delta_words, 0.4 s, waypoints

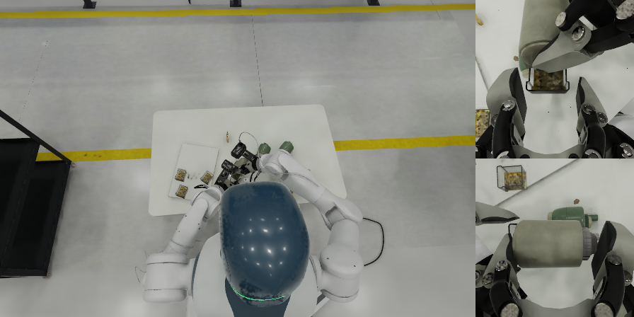R 36 1138 479, -57 76 30, 56 10 82, 86. L 7 1159 427, 47 55 68, 82 0 -57, 59. Camera 1298, 2 91 41, 100 -2 0

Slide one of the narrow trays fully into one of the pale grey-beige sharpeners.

R right 0 tipaway 0 close 41 L left 30 down 10 tipaway 1 cw 1 open 1
